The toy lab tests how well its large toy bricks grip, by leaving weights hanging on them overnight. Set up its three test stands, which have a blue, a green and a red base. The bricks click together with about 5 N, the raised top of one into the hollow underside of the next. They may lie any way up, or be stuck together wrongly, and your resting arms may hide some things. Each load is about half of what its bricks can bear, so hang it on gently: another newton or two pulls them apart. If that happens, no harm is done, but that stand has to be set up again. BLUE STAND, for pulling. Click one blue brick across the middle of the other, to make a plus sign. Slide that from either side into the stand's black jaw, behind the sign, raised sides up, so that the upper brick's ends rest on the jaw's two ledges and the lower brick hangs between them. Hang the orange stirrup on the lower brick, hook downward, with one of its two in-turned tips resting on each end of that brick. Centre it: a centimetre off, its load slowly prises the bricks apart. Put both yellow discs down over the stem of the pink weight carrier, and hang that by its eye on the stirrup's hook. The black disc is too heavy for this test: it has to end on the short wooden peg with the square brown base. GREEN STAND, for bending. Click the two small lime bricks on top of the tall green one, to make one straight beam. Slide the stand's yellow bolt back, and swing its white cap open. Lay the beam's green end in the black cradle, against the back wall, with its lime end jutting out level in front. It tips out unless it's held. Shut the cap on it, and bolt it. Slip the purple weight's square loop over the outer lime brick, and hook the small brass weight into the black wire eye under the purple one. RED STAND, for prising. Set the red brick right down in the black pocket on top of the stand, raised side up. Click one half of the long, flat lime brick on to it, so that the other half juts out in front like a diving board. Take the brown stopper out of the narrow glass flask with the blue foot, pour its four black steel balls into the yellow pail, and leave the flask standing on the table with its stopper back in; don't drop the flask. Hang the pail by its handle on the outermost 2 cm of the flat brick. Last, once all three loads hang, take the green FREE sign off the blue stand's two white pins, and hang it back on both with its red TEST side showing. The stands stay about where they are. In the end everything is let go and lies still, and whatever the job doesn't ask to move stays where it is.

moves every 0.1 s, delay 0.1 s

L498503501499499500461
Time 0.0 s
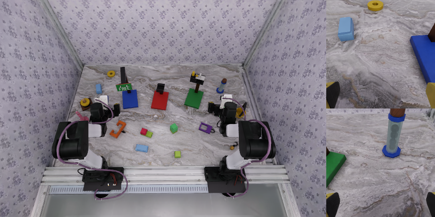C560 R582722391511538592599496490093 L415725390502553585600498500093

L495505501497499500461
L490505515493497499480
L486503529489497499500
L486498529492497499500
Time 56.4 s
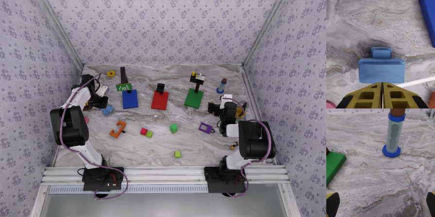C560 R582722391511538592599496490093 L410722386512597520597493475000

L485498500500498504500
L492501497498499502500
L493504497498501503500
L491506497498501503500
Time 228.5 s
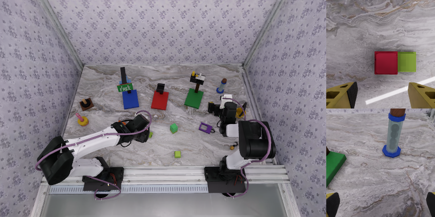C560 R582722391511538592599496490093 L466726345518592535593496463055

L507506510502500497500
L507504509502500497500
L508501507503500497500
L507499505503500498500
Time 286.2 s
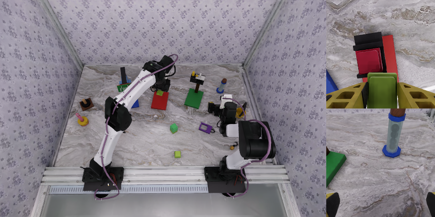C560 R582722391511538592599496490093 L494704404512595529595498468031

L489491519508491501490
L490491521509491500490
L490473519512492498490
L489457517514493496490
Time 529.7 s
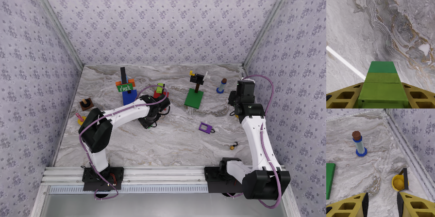C560 R592682373534561572592493462030 L478722356494598520574491566031

R501532454484494508500 L509479500515503492490
R498528452486494509500 L512477503517502490490
R494523451488493510500 L513476505519502489490
R491521456489493509500 L513476505517502489490
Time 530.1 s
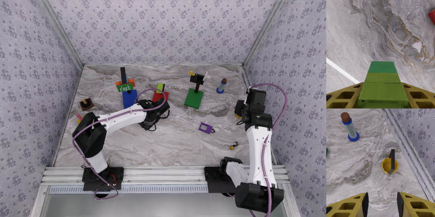C560 R596684357531567567592495462030 L479720355498595532575480563031

R489521470490493508500 L521473511521502487490
R487523485490493507500 L529471516524502484490
R489523493491495506500 L538475523525502484490
R491520495493496506500 L545477528526501484490
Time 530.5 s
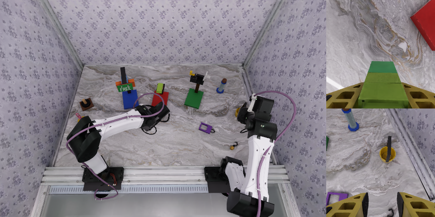C560 R595684351528569567594496465030 L483719357505588546574466557031

R492519496493497505500 L537478525521500486490
R493519496493497505500 L536478523518500487490
R494518496494498505500 L534477522516500488490
R494517496494498505500 L538473523516500487490
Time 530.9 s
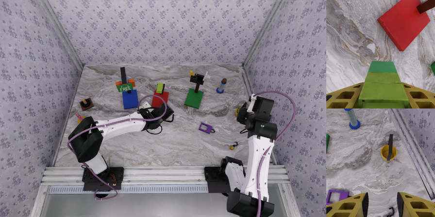C560 R595684351527570567594497466030 L492717364513579560570450551031

R494518497494498505500 L543467524517500485490
R494518497494498505500 L549462527519500483490
R494518497494498505500 L554459530521499481490
R494517497494498504500 L552460529521499481490
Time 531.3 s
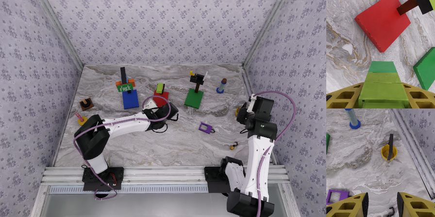C560 R595684351527570567594497466030 L501715371518570569565439545031

R494518497494498504500 L553460528521498481490
R494518497494498505500 L553458528522498480490
R495518497494498505500 L550458526521498480490
R495518497494498505500 L551456524522497478490
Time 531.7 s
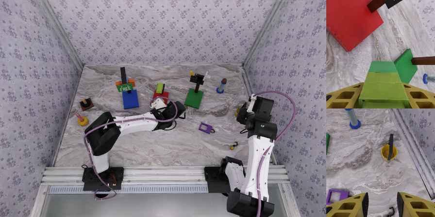C560 R595684351527570567594497466030 L512713378523559578558428538031

R494517497494498504500 L552454524523497477490
R494517497494498504500 L545455519520498479490
R495517497494498504500 L545454517520497478490
R495518496494499504500 L545453517521496476490
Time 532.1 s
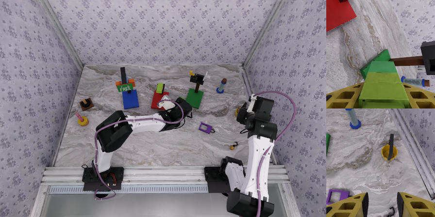C560 R595684351526570567594497466030 L524710385526542587546415527031

R495517496494498504500 L548453516523494474490
R495518497494498504500 L546456512523494472490
R495518497494498504500 L539457507522494472490
R495518497494498504500 L534456505521494472490
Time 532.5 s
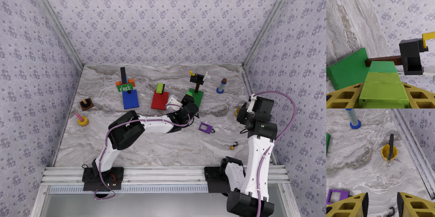C560 R595684351526570567594497466030 L536708390526522594529405514031

R495518497494498504500 L527456503519494473490
R495518497494498504500 L524458500517495475490
R495518497494498505500 L521463499515496477490
R495518497494498505500 L520467499514497479490
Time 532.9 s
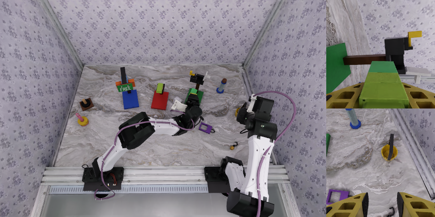C560 R595684351526570567594497466030 L542705393522505597510401503031

R495518497494498505500 L511470504511497484490
R494518497494498504500 L503471507508498489490
R494518497494498504500 L499471507506498492490
R495515497495499504500 L505472507507500492490
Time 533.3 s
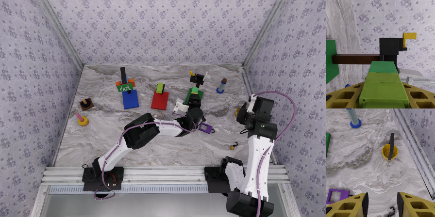C560 R595685350526570566594497466030 L543705394518499598502400499031

R495513497495499503500 L508474510507501492490
R495513497495499503500 L510476509506501492490
R496512497496499503500 L510480508505502495490
R496512498496499503500 L510481507504503496490
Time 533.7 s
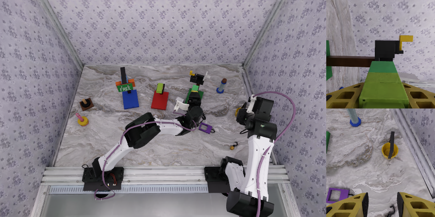C560 R595685350526571566594497467030 L544703396517497599499400497031

R496512498496499503500 L510482508504504497490
R495512498496499503500 L511483510503505498490
R496512498496499503500 L511485509503505499490
R496512498496499503500 L512485506503505499490
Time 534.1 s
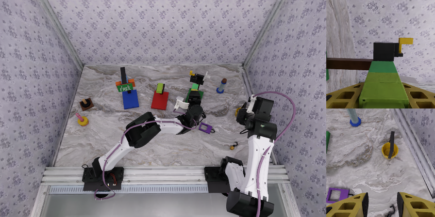C560 R595685350526571566594497467030 L544703399515496599498400496031

R496512498496499503500 L512486502503505500490
R496512498496499503500 L513486500503506500490
R496512498496499503500 L512486500503506500490
R496510498496499503500 L512486500503505500490
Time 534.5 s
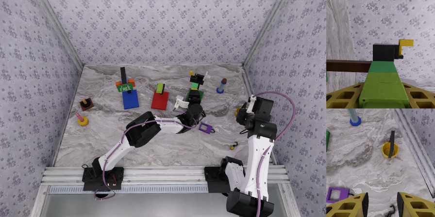C560 R595686350525571565594497467030 L544703400516496599498400496031

R496509498497499503500 L512486500503505499490
R497509498497499503500 L512486500503505499490
R497508499497499503500 L512485500503505499490
R497508499497499502500 L512484500503505499490
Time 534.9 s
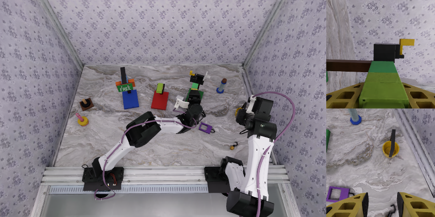C560 R594686350524572565594498467030 L544703400516496599498400496031

R497508499497499502500 L512484500503505499490
R497508498497499502500 L512484500503505499490
R497508498497499502500 L512484500503505499490
R497508498497499502500 L511484500503505499490
R497508498497499502500 L510486500502505499490
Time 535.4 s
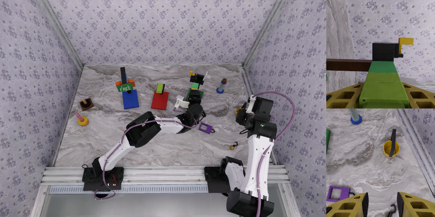C560 R594686350524572565594498467030 L545702400517495598498400496031

R497508498497499502500 L507491499502503500490
R498507499 L505492499
R498505499 L504492500
R499502500 L504492500
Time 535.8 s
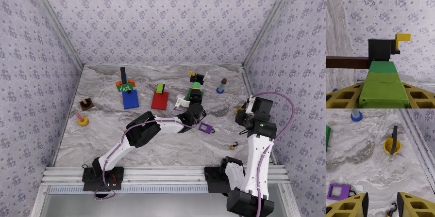C560 R594687350523573564595498468030 L546701400518495598499400495031

L504492500
L504492500
L504493499
L504493499
L504494499
L503494499
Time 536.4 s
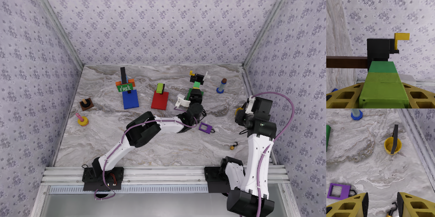C560 R593688350522574564595499468030 L546700400519494598499400495031

L503494499
L503495499
L503495499
R502493501502502499500 L503495499
R503487503503503497500 L503495499
R500477514503503498500 L502496499
R498468525503503498500 L501497499
R496463535503503499500 L501498499
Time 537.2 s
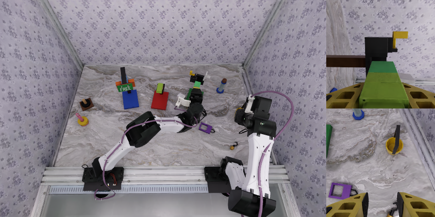C560 R592685353521574564595499470030 L547700400520494598499400494031

R496465537502504499500 L501498499
R494469536501505499500 L501497499
R493469535502506499500 L501497499
R497475524503506498500 L501497499
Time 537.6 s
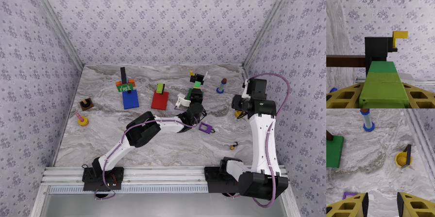C560 R588679365518576562596499473030 L547700400520494598499400494031

R496479523502506498500 L501498500
R493480526501506498500 L501498499
R493480524502505498500 L501498499
R490482527503505498500
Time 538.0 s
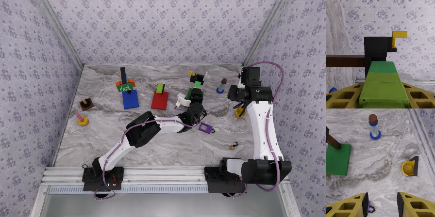C560 R583674375518577562596499473030 L547700400520494598499400494031

R489483527502506498500
R490483525503505498500
R488485527503505499500
R485487527503506498500
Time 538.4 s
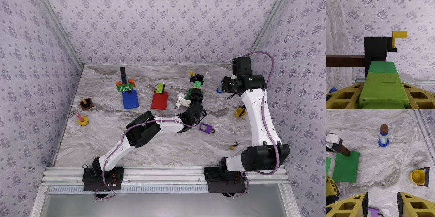C560 R578672383518577561596499474030 L547700400520494598498400494031

R486485525503505498500
R483489526503505498500
R482491526502505498500
R484490523503505498500
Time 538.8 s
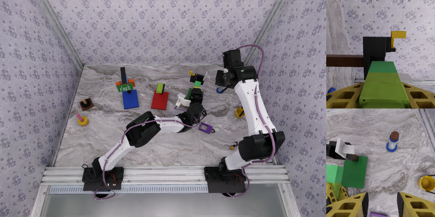C560 R570671392517577561597499475030 L547699400520493598498400494031

R480494523502504499500
R479496522502504500500
R485495518503504500500
R488496520505503500500
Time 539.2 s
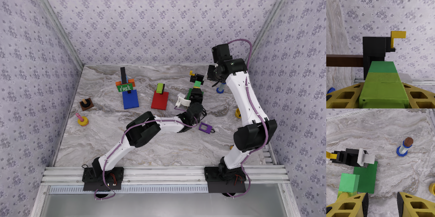C560 R561672399515578561597500477030 L547699400520493598498400494031

R492494521507503499500
R493491523508503499500
R499493521507504499500
R506494516506506499500
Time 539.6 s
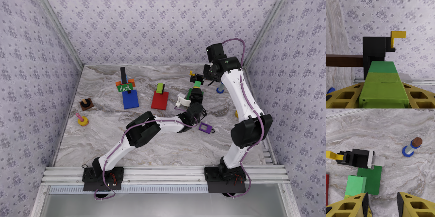C560 R559674401514579560597500477030 L547699400520493598498400494031

R510495513506507499500
R510497512505506499500
R512499512505507498500
R513501511504507498500
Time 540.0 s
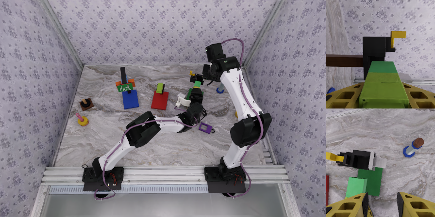C560 R560675401515579560597500477030 L547699400520493598498400494031

R513504510503507498500
R513504510503507498500
R512503510503506498500
R510501510504506498500
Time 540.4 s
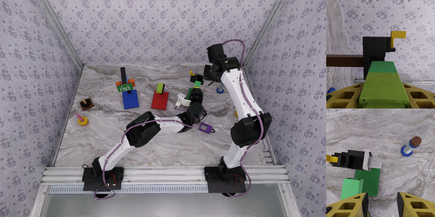C560 R561677401516580558597499475030 L547699400520493598498400494031

R509500510504505498500
R508499510504505498500
R508497510505505498500
R507497510505505498500
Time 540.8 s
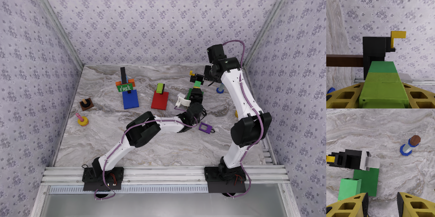C560 R562677401516580558597499475030 L547699400520493598498400494031

R508497510505505498500
R508496510505505498500
R508496510505505498500
R508496510504505498500
R508496510504505498500
R508496510505505498500
R508496510505505498500
R508496510504505498500
R508496510504505498500
R508496510504505498500
R508496509504505498500
R508496509505505498500
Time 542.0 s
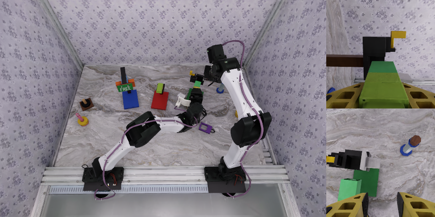C560 R562678402517580558597499474030 L547699400520493598498400494031

R507495509505505498500
R505495508504504499500
R505496507504504499500
R505496507504504499500
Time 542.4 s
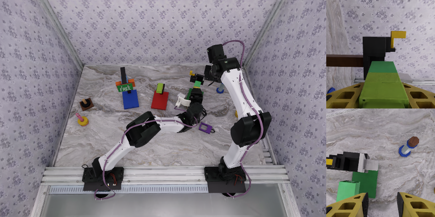C560 R562678402517579559596498473030 L547699400520493598498400494031

R505496507504504499500
R505496507504503499500
R505496507504503499500
R505496507504503499500
R505496507503503499500
R504496507503503499500
R504497506503503499500
R503497506503503499500
R503497506503503499500
R503497505503502499500
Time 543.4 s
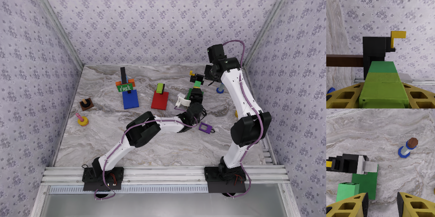C560 R563677403518579559596498473030 L547699400520493598498400494031

R503497505503502499500
R503497505502502499500 L501501503
R503498504502502499500 L502501506
R503498504502502499500 L502501506
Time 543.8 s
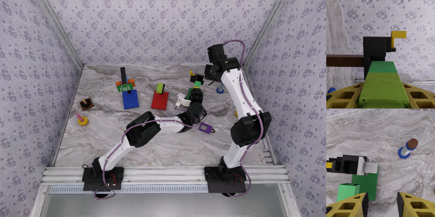C560 R563677403518578559596499472030 L547700400520494598498400494031

R503498504502502499500 L503499507
R503498504502502499500 L502498509501500500490
R503497504502502499500 L501497510
R502498504 L499497509
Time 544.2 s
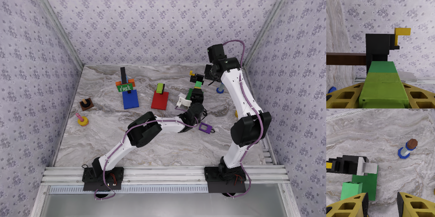C560 R563677403519578560596498472030 L548701401520493598498400493031

R501498503 L498496507
R501499503 L499495505
R501499503 L499495504
R500499503 L499496504
R501499503 L499496504
R501499502 L499496504
R500499503 L499496504
R500499503 L499496504
R500499502 L499497504
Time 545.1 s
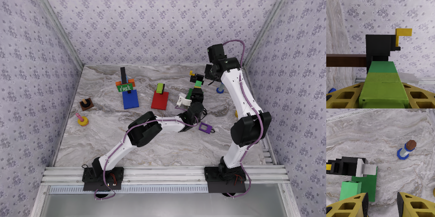C560 R563677403519578560596498472030 L548700402520493598498400493031

R500499502 L499498503
R500499502 L499500502
R500499502
R501499502
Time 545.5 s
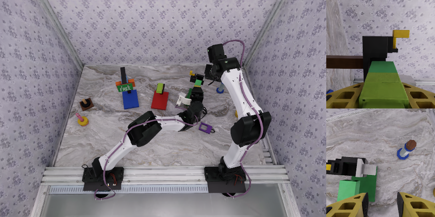C560 R564677403520578560596498471030 L548700403520492598498400493031

R500498502
R500499502
R500499502
R500499502
R500499502
R500499502
R500499502
R500499502
R500498501
R500498501
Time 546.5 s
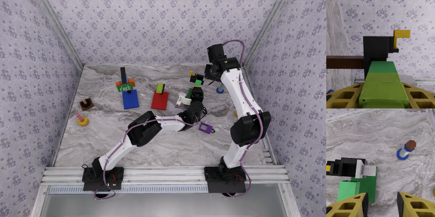C560 R564677404520577560596498471030 L548700403520493598498400493031

R500498501
R500498500 L500500502
R500498500 L501500503
R500498500 L501500504
R500498500 L501502505501500500490
R500498500 L501502503
L501502502
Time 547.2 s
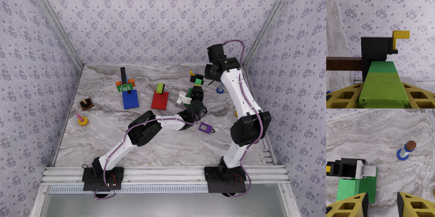C560 R564677404520577560596498471030 L548700405520492598498400493031

hold
R500498500 L501498499
L500498499
hold
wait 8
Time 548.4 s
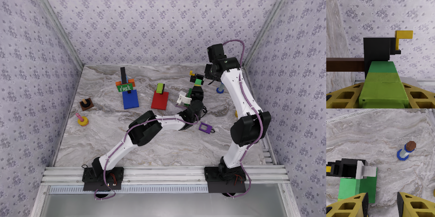C560 R564677404520577560596498471030 L548700405520492598498400492031

hold
hold
hold
hold
